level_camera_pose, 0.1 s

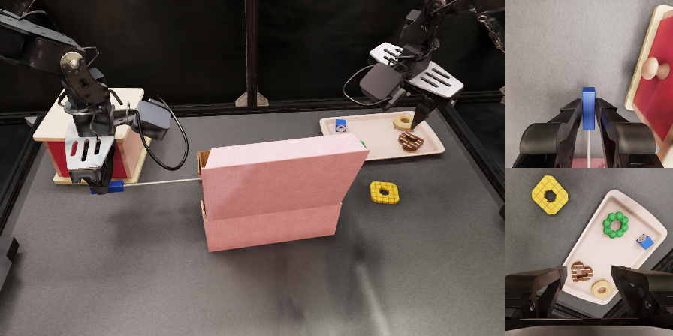R 260 430 591, 2 99 13, -65 -9 76, 53. L -233 460 451, 0 100 0, -16 0 99, 14. Camera 530, 0 69 73, 100 0 0
R565607398502599513435491576053 L442615363500600500484500599014

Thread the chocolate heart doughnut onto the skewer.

R573610400513598518430496571053 L442615363499600500484500599000
